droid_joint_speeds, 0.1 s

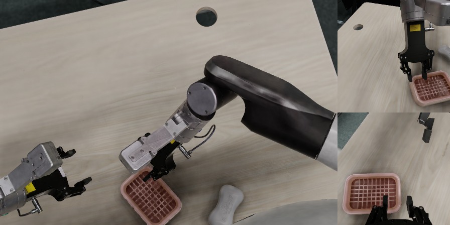R joints 33 19 -62 -78 -7 11 66, 282 76 75, -28 59 -76, 90 43 0, 33. L joints 14 54 12 -103 -11 12 -53, 305 202 123, 22 -67 -71, -95 -31 0, 55. Camera 155 54 1092, 22 -5 -98, -24 -97 0

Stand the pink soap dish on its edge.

[0.01, -0.11, -0.05, 0.11, -0.04, -0.02, -0.05, 0.53, 0.00, 0.00, 0.00, 0.00, 0.00, 0.00, 0.00, 0.20]
